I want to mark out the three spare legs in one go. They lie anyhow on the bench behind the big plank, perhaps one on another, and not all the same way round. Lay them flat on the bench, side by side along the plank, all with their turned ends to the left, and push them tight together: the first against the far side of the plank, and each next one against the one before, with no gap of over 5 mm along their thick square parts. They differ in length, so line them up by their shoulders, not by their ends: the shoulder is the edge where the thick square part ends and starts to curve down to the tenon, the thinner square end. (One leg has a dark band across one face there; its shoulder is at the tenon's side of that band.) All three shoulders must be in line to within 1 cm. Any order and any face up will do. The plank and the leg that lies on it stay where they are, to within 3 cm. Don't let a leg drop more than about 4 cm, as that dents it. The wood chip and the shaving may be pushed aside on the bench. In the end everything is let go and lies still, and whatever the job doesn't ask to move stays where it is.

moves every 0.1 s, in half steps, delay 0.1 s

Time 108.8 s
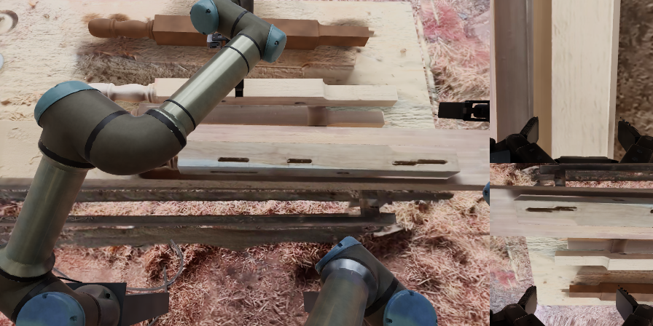C570 R604648330500587549400500500087 L499737393500591460500540591088

L498506500
L500506500
L500506500
L498506500
L498504500
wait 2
L499502492
L499502484
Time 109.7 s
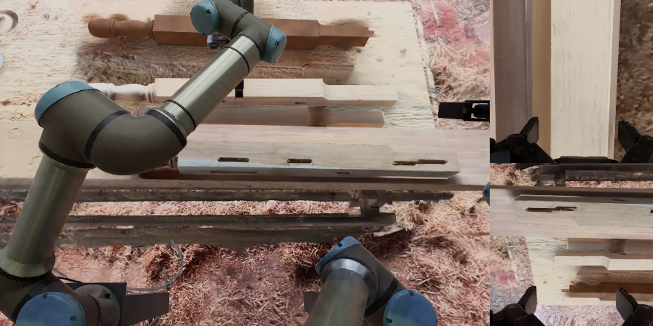C570 R604648330500587549400500500087 L498738393500591459500541591088

L500498478
L502492480
L501494486
L501494484
L503494484
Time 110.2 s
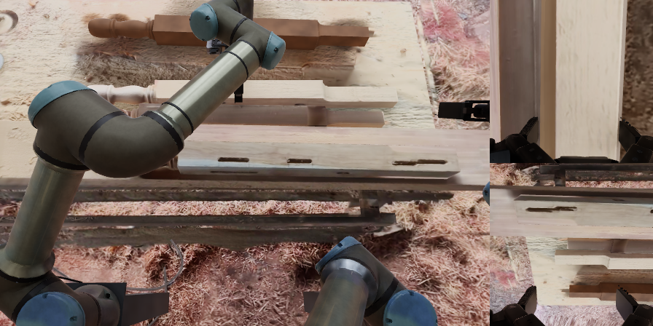C570 R604648330500587549400500500087 L498739389499591459499541591088

L502494482
L503494486
L501494484
L501494484
L501496486
